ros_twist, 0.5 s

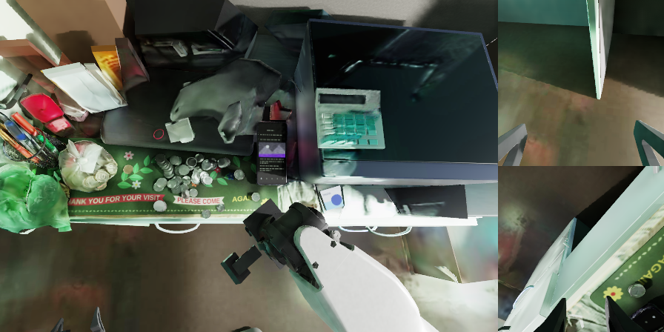R 708 -247 83, 0 0 -100, 90 43 1, 32. L 594 299 -233, 78 8 -62, -1 -99 -14, 89. Base. Camera 733 -163 590, 23 -16 -96, -24 -97 10

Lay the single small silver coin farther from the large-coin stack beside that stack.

right_twist: {linear: {x: 0.000, y: 0.000, z: 0.000}, angular: {x: 0.00, y: 0.00, z: 0.00}}
right_gripper: {position: 0.032}
left_twist: {linear: {x: 0.000, y: 0.000, z: 0.000}, angular: {x: 0.00, y: 0.00, z: 0.00}}
left_gripper: {position: 0.089}
cmd_vel: {linear: {x: 0.035, y: 0.001}, angular: {z: 0.097}}
